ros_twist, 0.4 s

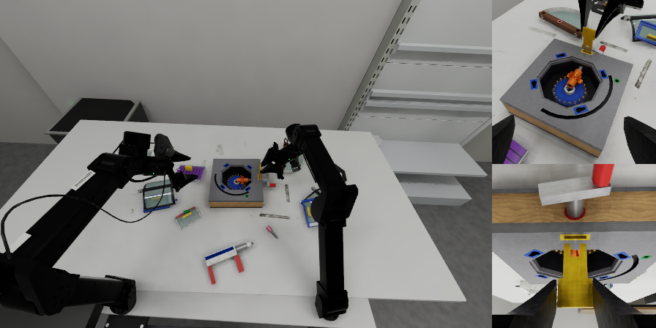R 442 -108 116, -3 69 -72, -100 -3 0, 29. L 354 144 215, 43 -73 -54, -86 -51 0, 87. Camera -59 -33 739, 64 -1 -77, 2 -100 3

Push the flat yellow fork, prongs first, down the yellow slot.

right_twist: {linear: {x: 0.000, y: 0.003, z: -0.014}, angular: {x: 0.00, y: 0.00, z: 0.00}}
right_gripper: {position: 0.000}
left_twist: {linear: {x: 0.000, y: 0.000, z: 0.000}, angular: {x: 0.00, y: 0.00, z: 0.00}}
left_gripper: {position: 0.088}
